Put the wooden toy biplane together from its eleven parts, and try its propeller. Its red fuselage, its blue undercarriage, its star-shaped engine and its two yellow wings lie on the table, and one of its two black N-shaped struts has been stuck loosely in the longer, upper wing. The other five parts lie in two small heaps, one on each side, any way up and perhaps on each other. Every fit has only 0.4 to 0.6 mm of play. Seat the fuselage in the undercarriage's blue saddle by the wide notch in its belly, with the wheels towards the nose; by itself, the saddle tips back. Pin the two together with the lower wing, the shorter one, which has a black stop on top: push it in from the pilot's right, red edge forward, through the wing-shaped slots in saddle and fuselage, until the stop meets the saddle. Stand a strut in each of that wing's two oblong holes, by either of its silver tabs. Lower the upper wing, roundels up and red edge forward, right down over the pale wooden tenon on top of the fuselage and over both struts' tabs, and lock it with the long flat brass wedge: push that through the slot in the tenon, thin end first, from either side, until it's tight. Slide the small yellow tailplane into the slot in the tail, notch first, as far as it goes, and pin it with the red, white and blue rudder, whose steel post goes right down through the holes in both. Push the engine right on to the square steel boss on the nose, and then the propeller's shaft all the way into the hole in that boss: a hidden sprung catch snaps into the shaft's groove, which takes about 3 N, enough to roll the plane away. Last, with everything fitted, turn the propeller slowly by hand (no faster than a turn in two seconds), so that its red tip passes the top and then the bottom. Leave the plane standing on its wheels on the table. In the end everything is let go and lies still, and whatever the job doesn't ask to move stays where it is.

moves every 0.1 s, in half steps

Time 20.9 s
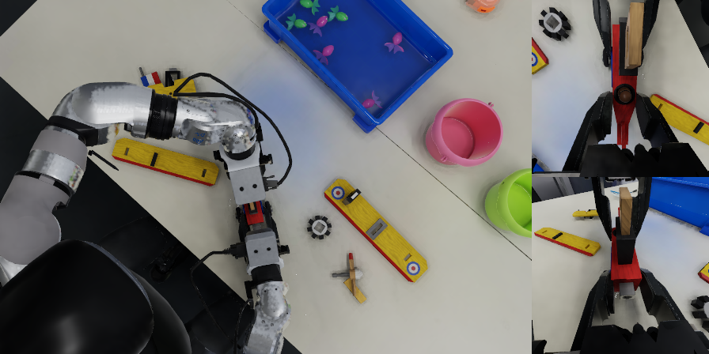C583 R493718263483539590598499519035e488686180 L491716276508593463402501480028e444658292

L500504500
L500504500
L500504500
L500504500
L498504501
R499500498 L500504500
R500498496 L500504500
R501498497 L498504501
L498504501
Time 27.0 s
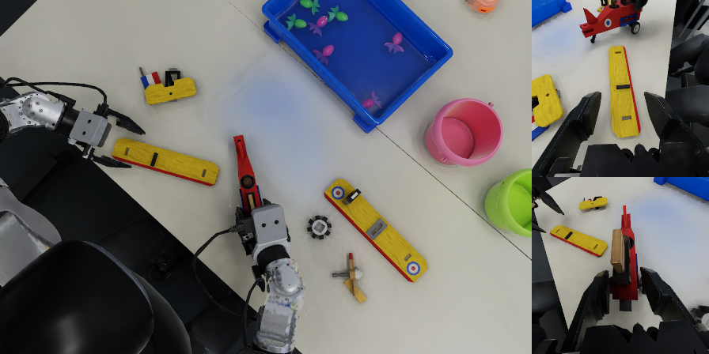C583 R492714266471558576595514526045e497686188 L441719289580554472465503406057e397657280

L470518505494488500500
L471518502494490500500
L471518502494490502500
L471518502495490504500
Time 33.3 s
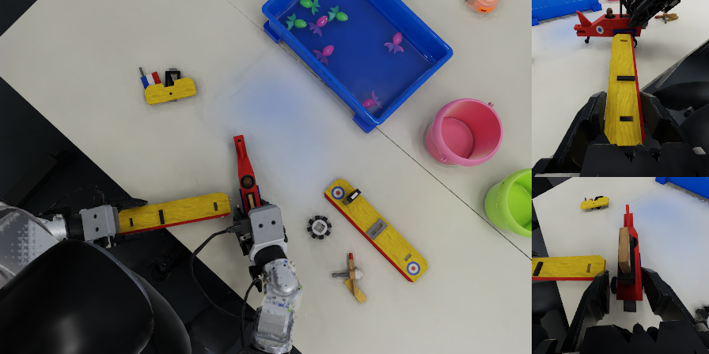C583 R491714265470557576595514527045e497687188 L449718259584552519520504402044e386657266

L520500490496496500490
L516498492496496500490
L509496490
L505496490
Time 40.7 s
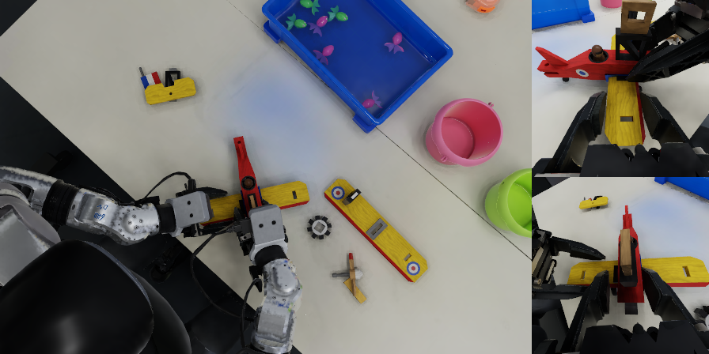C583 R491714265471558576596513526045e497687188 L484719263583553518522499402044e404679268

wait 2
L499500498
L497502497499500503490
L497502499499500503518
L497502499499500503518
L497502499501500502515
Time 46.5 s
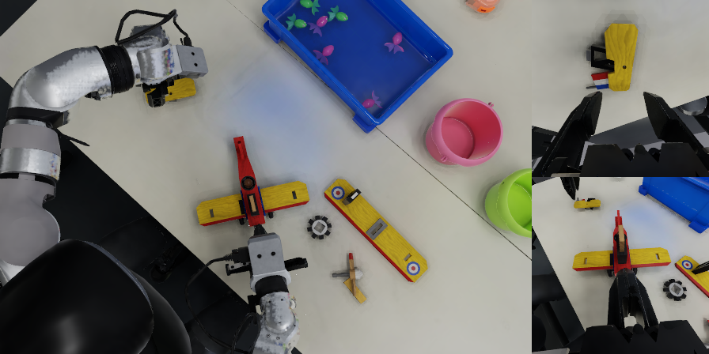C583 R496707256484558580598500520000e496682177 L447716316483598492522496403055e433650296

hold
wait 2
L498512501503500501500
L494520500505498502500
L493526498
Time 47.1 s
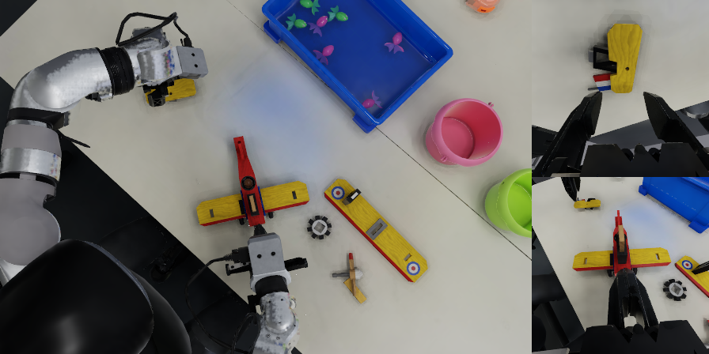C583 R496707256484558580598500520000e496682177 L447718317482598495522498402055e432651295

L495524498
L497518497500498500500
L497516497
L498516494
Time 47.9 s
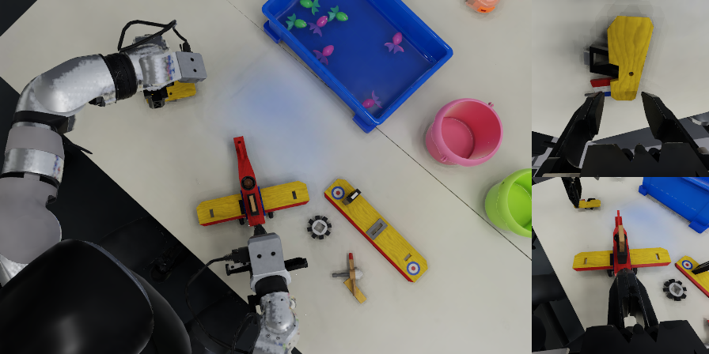C583 R496707256484558580598500520000e496682177 L446723317482598496523500403046e433654295

L498506494498500501493
L496506495
L496506495
L498504494
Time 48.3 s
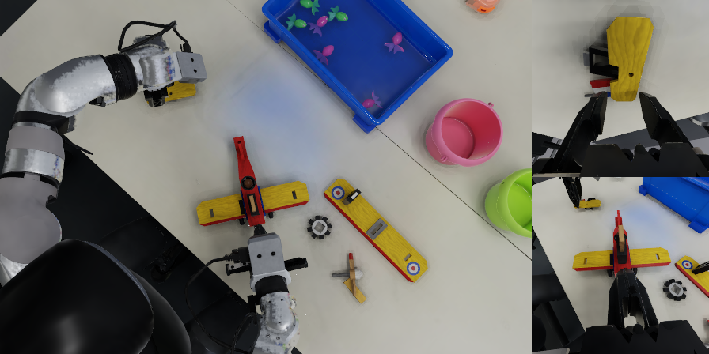C583 R496707256484558580598500520000e496682177 L446723317482598496522500403042e433654295

L499504496498498501460
L497502497498498501460
L499502496498500501466
L499502496500500500466
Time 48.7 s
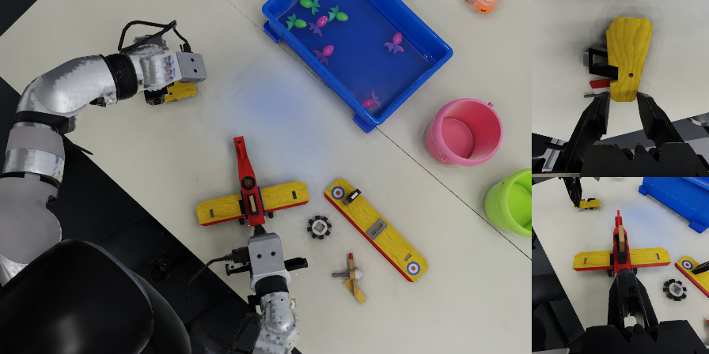C583 R496707256484558580598500520000e496682177 L446723317482598495523500403035e433654295

L497502499501500502466
hold
hold
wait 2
R498506507 L501482497503506501490
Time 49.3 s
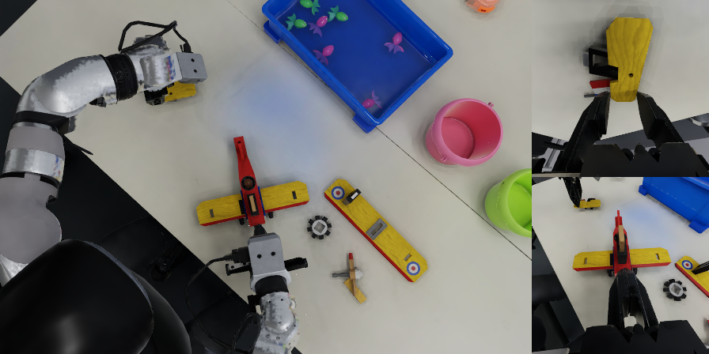C583 R495707256484558580598500520000e496682177 L446723317482598496522500403035e432654295

R495510517 L503460497506510500490
R496516523 L511460496514522497490
R494518524 L525470497521532492490
R498514511 L531482497523538492490
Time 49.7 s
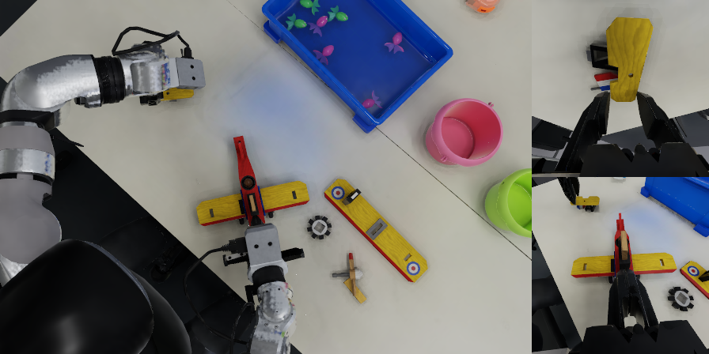C583 R494708260483557580598500520000e496683180 L446719317481598507509509401035e428651295

R500510504 L529484498524538491490
R502506499 L530482500526538490490
R503504501 L530482500526538490490
L530482502526538490490
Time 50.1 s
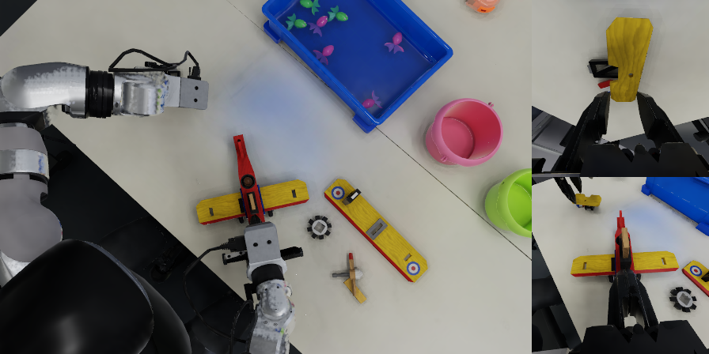C583 R494709260483558580598501520000e496684180 L449718315488596524487522403035e424652295

L529480504526538490490
L530480506529538491490
L529480504529540491490
L527482503527540492490
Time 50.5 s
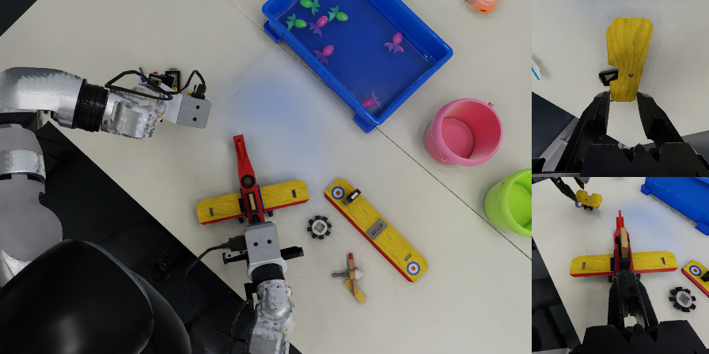C583 R494709260484558580598500520000e496684181 L453716316498592540467537413035e422652295

L527482503527540492490
L528484500527540492490
L527484498525540493490
L527484498523542494490e496484501
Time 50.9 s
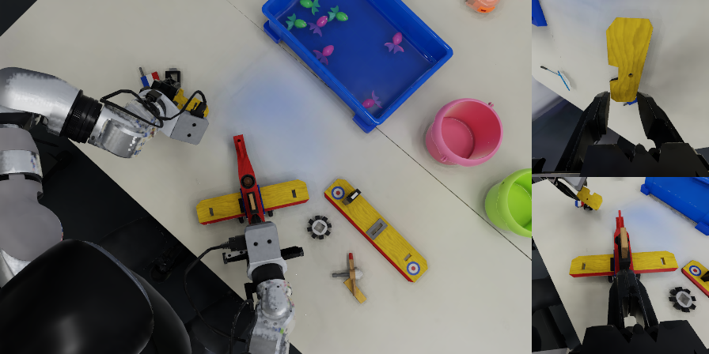C583 R494709260484558580598500520000e496684181 L456714316512585551449550430035e420651294

L529486498524542495490
L528488496522544496490
L527490492520544497490
L531490493520544497490
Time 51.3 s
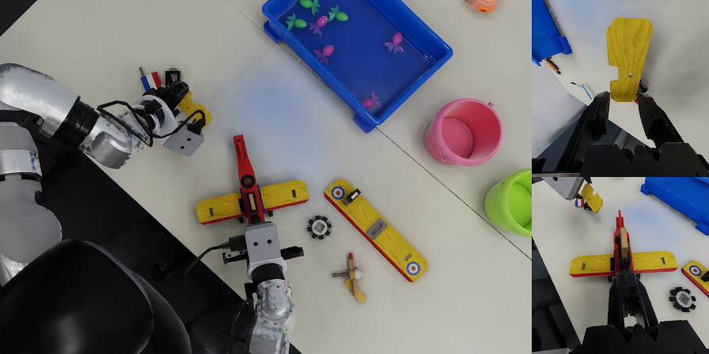C583 R494709260484558580598500520000e496684181 L460713316527578557435558451035e420648295

Re510496498 L530490493518544498490
Re510494498 L527492492517542500490
L526494490513540500490
L521496492511532500490
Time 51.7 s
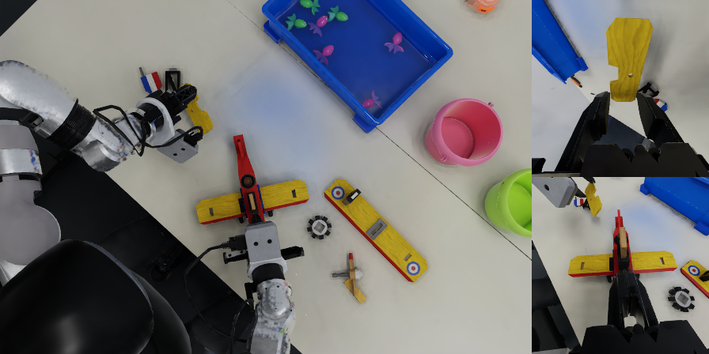C583 R494709260484558580598499520000e497683180 L464712315539573556425561473035e421646295

L523496492509530501490
L519494495511530502490
L521494494510530503490
L515498494504520500490
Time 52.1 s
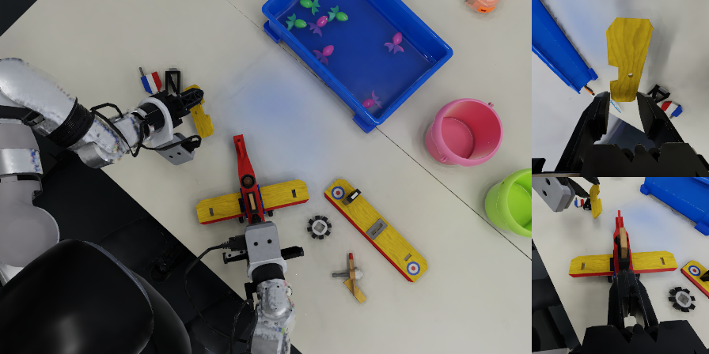C583 R494709260484558580598500520000e497683180 L467712314547571553421561489035e421645295

L509498497502510499490
L508498497
L506496498
L506496498
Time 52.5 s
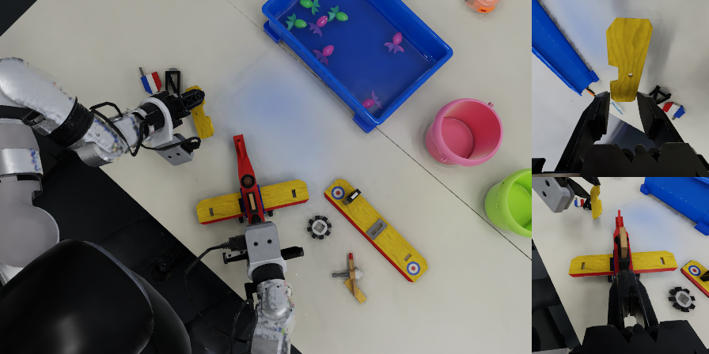C583 R494709260484558580598500520000e497683180 L467712314548571552421561491035e422645295

L506496498
L504496499
L504498499
hold
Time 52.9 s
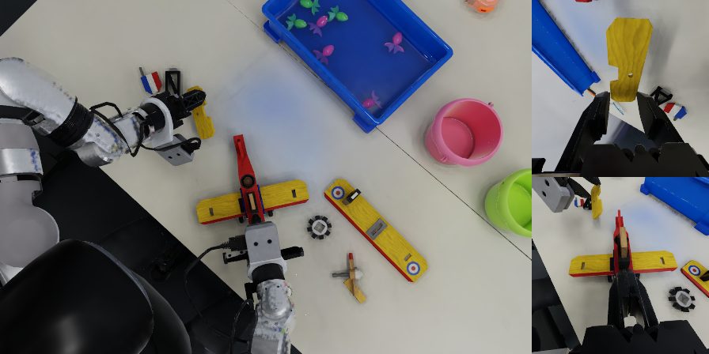C583 R494709260484558580598500520000e497683180 L468712314549570552421561492035e422644295

hold
hold
L509498497505516502490
L517498494510530505490
L519502493512540508490
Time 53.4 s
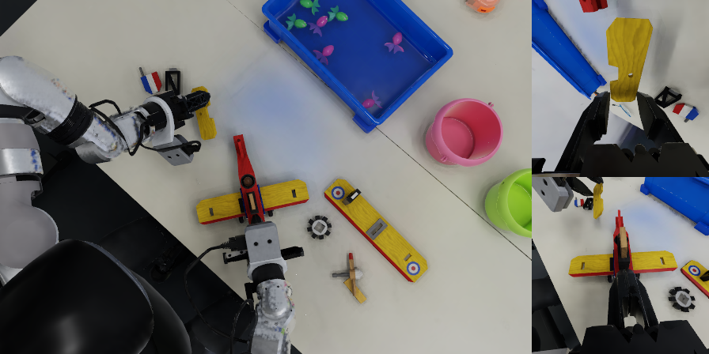C583 R494709260484558580598500520000e497683180 L470711314555568548421561503035e422643296

L518506491512542510490
L518508491512544510490
L518508491512544510490
L518508491511542513490e496498500
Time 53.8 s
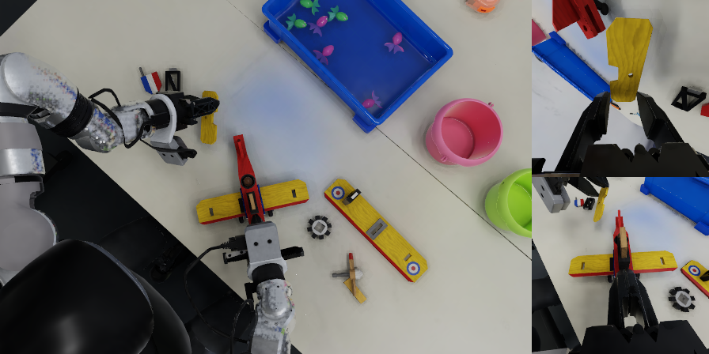C583 R494709260484558580598500520000e497683180 L475711312563568537422556528035e424641296

L519508493511542513490e493500498
L521504494512542515490
L524502495513542517490
L521506494510540520490
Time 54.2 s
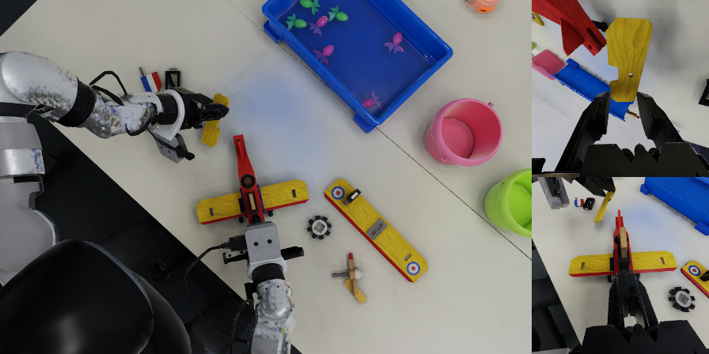C583 R494709260484558580598500520000e497683180 L480711310566571525429548551035e425640296

L515512494509538524490e511496500
L513512495510538526490e511498500
L518506498511538524490
L522504501512536526490
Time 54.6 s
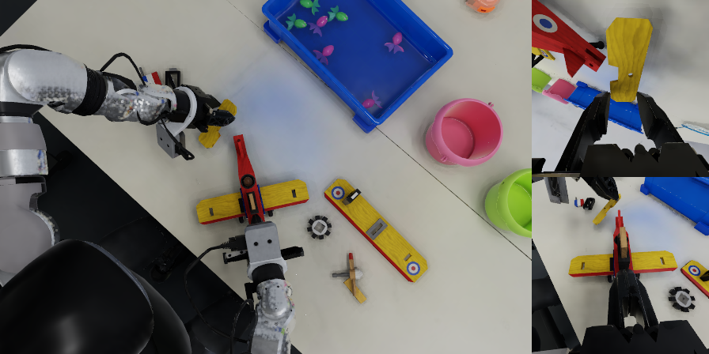C583 R494709260484558580598500520000e497683180 L483713308560579513438535570035e429639296

L520504501510532526490
L513508501509530531490
L510510505509530531490
L512508504509528531490e543500495
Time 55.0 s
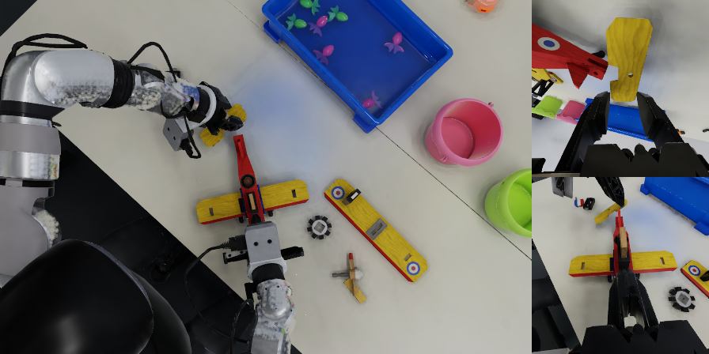C583 R494709260484558580598500520000e497683180 L487714306547588505450522584035e438637296

L513506506510528533490e544502492
L519500506511528530490
L519500506511528530490
L519498510510528528490
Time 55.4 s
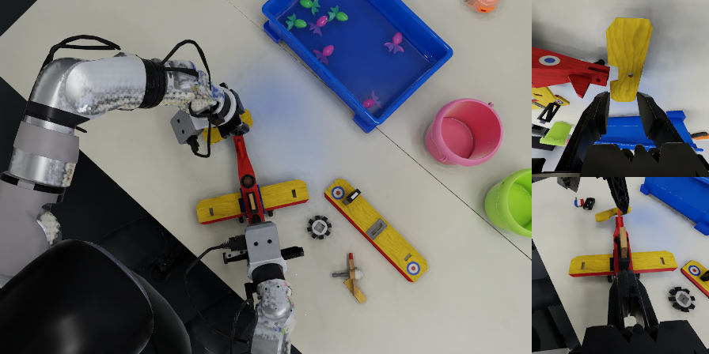C583 R494709260484558580598500520000e497683180 L490716304530595501466510593035e447638293

L517500511511528530490
L510500511510516522490
L508498510509506512490
L508498504504502505490
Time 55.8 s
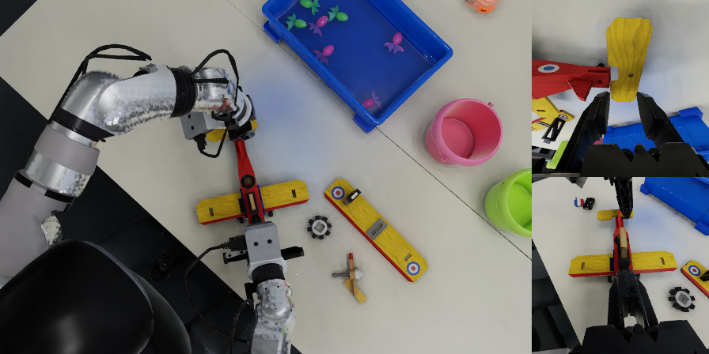C583 R494709260484558580598500520000e497683180 L492717303518598502476503597035e455639290

L509500501505502502490
L509502497503502503490e505510496
L511502494503502503490
L511498496
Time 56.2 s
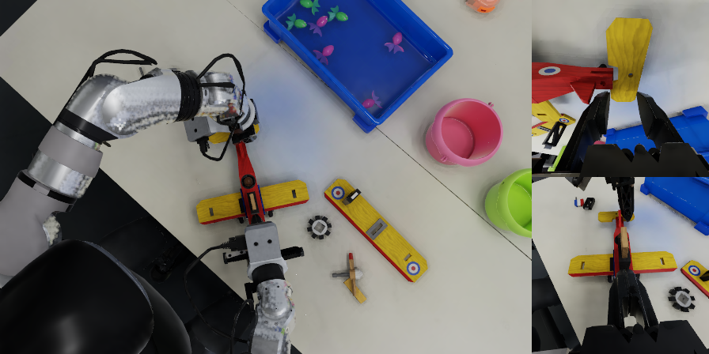C583 R494709260484558580598500520000e497683180 L493718301516599502479501598035e456641289

L507498502
L504498505
L504498505
L504498505
L504498505
L504498505
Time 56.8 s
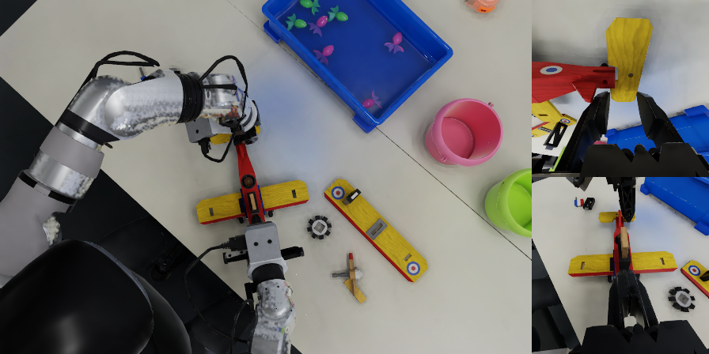C583 R494709260484558580598500520000e497683180 L493718301516599503479500598035e456641289

L501498504
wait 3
L504498500501500497490
L508498499505500496490
L509498497
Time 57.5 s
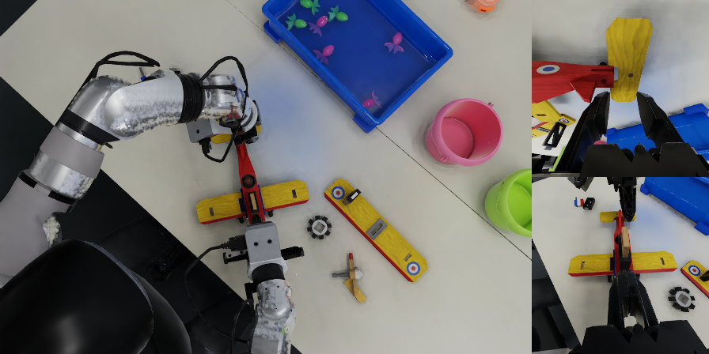C583 R494709260484558580598500520000e497683180 L494718302516599505479499598035e456641289

L507498495
L506498493
L506498493
L506498493
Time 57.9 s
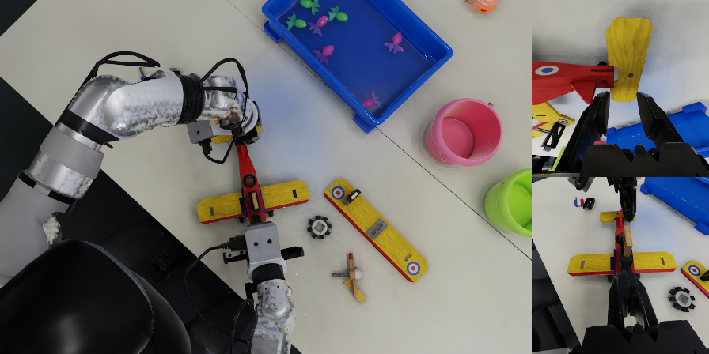C583 R494709260484558580598500520000e497683180 L494718302516598506479497598035e456641289

L506498493
L505498496
L503500497
hold
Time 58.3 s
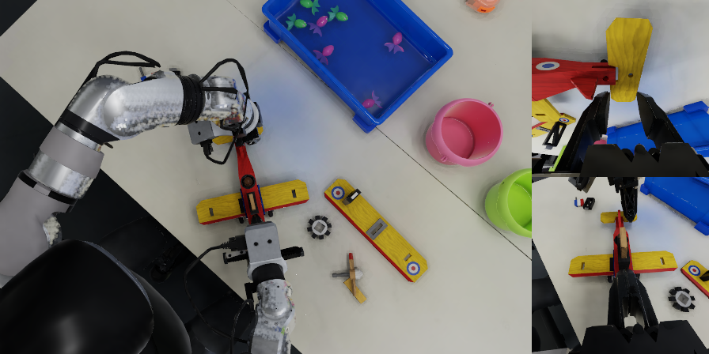C583 R494709260484558580598500520000e497683180 L495718301517598506479498598035e456641289

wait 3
L499500498
L500500496
L501500491
L503500490
L504500488
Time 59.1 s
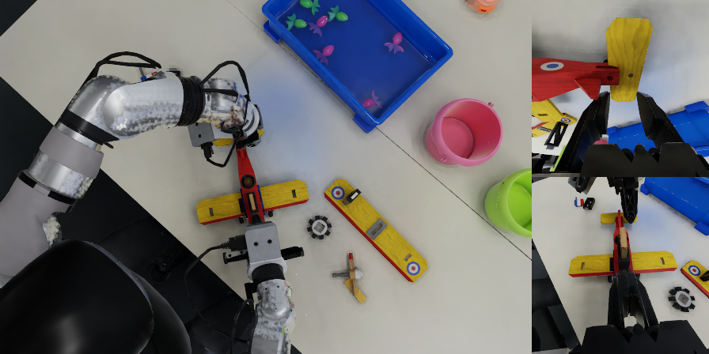C583 R494709260484558580598500520000e497683180 L495718300517598506479497598035e456640289

L503500486
L504500488
L503500490
L502500495
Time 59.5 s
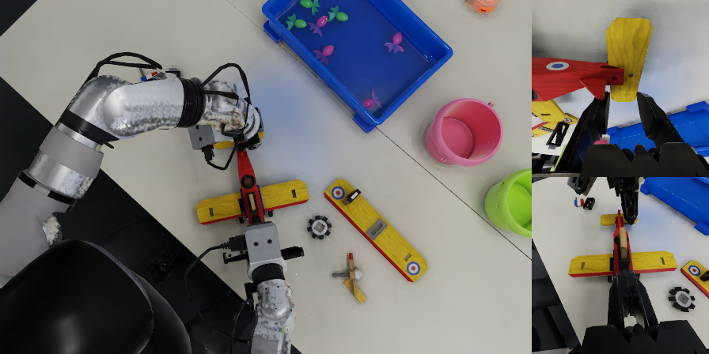C583 R494709260484558580598500520000e497683180 L495718299517598506478498598035e456640289

L500500496
L500500496
L500500496
hold
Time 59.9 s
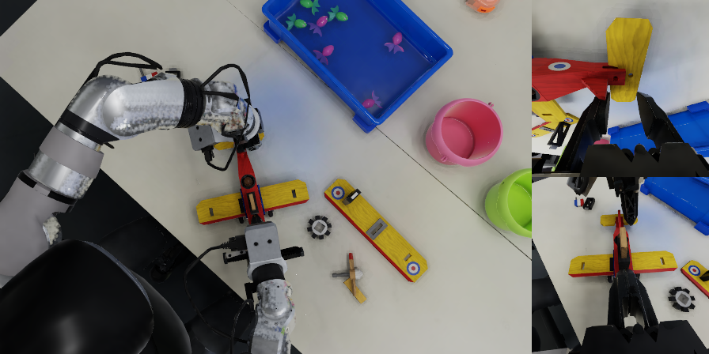C583 R494709260484558580598500520000e497683180 L495718299517598506479498598035e456640289

hold
L502500493
L504498488
L503498490
L505500490
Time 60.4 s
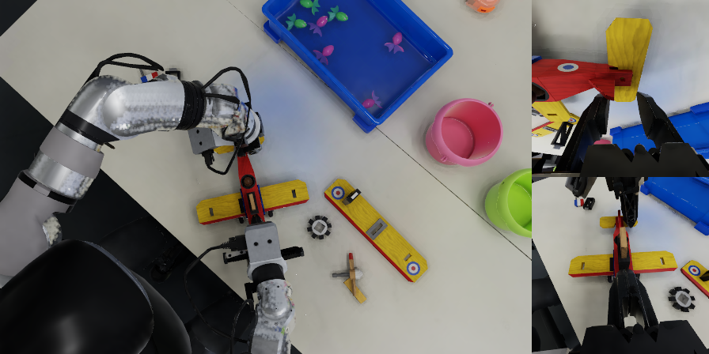C583 R494709260484558580598500520000e497683180 L495718297517598505479498598035e457640289

L507498489
L505498490
L505500490
L504498492
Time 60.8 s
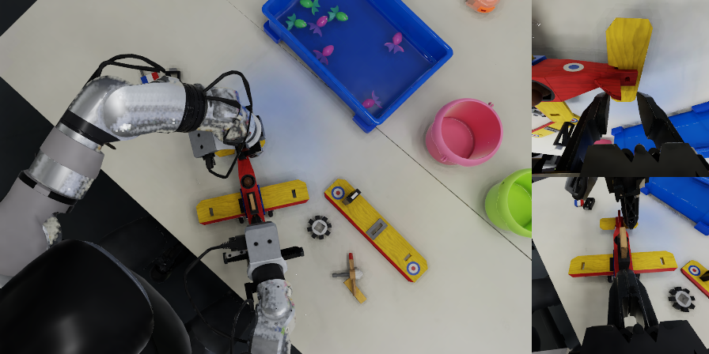C583 R494709260484558580598500520000e497683180 L496718296517598506479498598035e457640288

L504498492
L505498490
L505498492
L506498493
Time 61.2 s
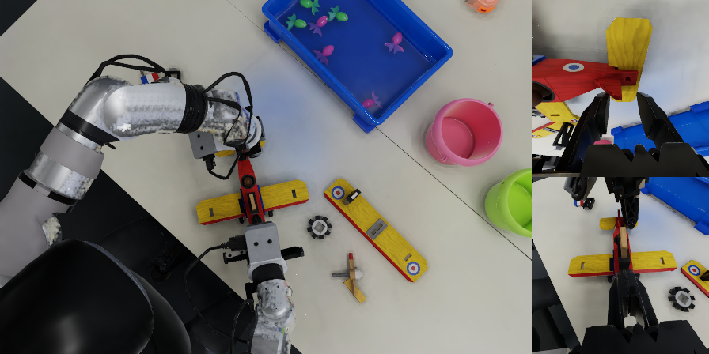C583 R494709260484558580598500520000e497683180 L496718296516598507478497598035e457640288

L506498493
L506498493
L506498493
L504498494
L504500494
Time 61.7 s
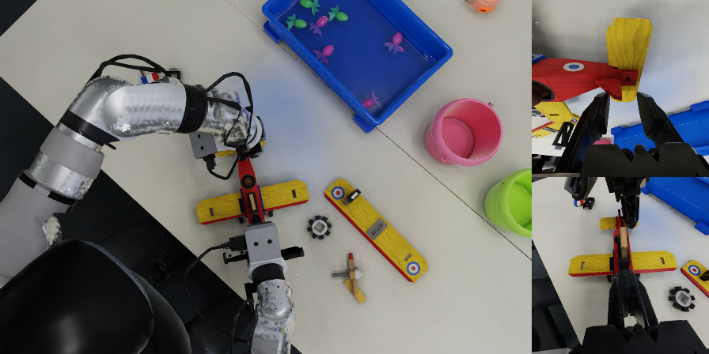C583 R494709260484558580598500520000e497683180 L496718296517598507478496598035e457640288

L504500494
L502500495
hold
hold
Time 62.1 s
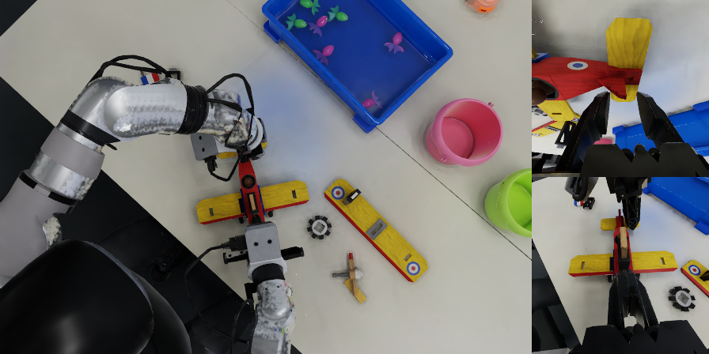C583 R494709260484558580598500520000e497683180 L496718295517598506478497598035e457640288

hold
R500500500 L499498503
R501500497 L500494504
L500494504
R501500497 L500496504
R501500497 L500498504
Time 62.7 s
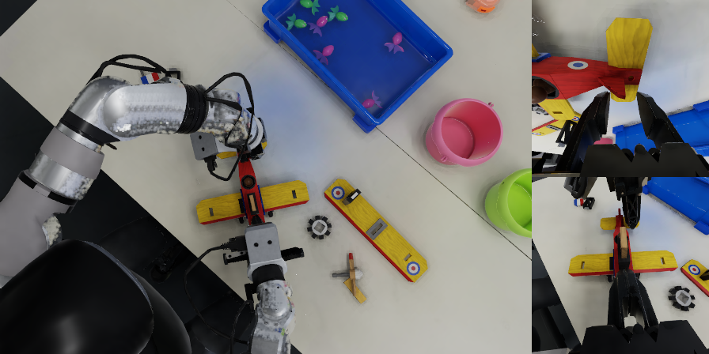C583 R494709260484558580598500520000e497683180 L496717295517598506479498598035e457640288

R502500495 L500498504
R502500495 L500498504
R502500495 L498498505
R502500493 L498498505
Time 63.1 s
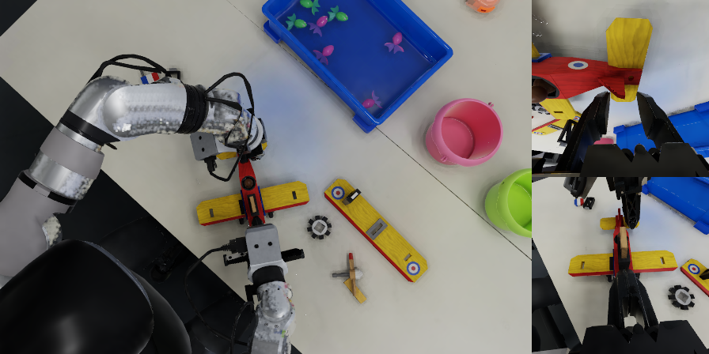C583 R494709259484558580598500520000e497683179 L496717294517598505479499598035e457639288

R504500492 L498500507
R504500488 L498500507504498500514
R505500483 L498500507
R504500482 L498500507
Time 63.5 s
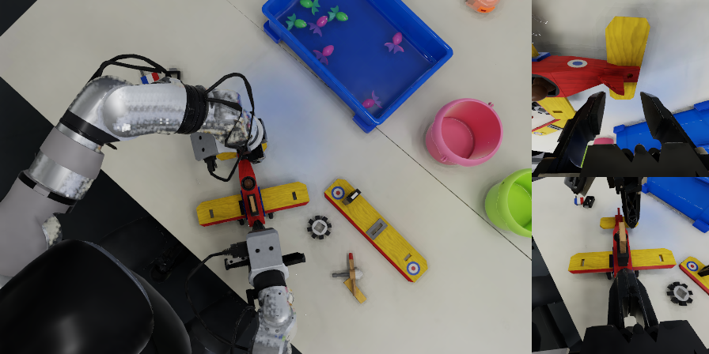C583 R495709257484558580598499519000e497682177 L497717294517598506479498598047e457639288

R505498483 L499500503500498500491
R502500489
R502500493 L499500503500500500504
L499500503500500500508
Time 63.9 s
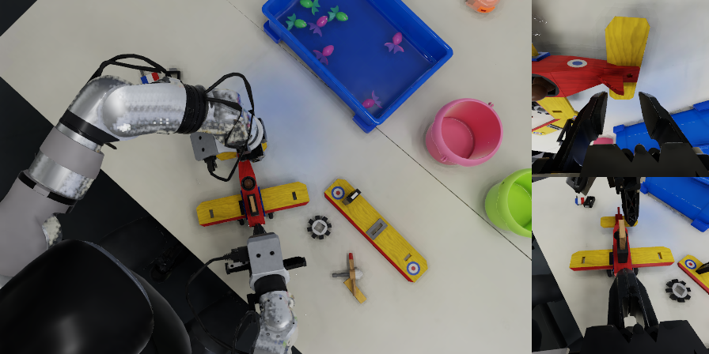C583 R495709256484557581598499520000e496681176 L496717294517598506479498598043e457639288

R500502496
R500502496
R500502496
R500502496
hold
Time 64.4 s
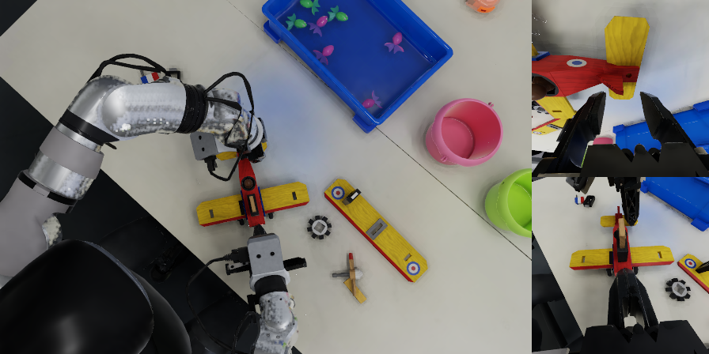C583 R495709256484558580598499520000e496681176 L496717294518598506479498598046e457639288

hold
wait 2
L494474500
L489446500500498500500
L487456511501484502500
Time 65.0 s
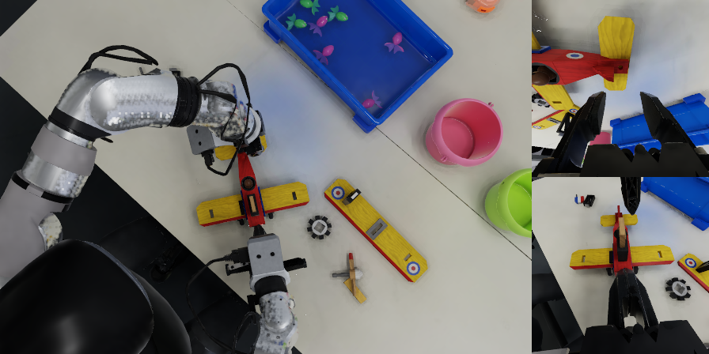C583 R495709256484558580598500520000e496681176 L495711297518598508477497597046e455636289

L489484521496470501500
L490502536496460501500
L490504548497454499500
L484508549498454501496
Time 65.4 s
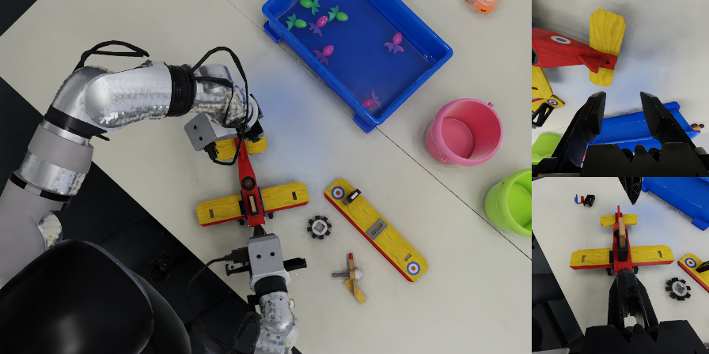C583 R495709256484558580598500520000e496681176 L494711303516598510455498589045e453636290

L479510548500454500500
L471510547500454500500
L465510545499454498500
L457512546499454498500
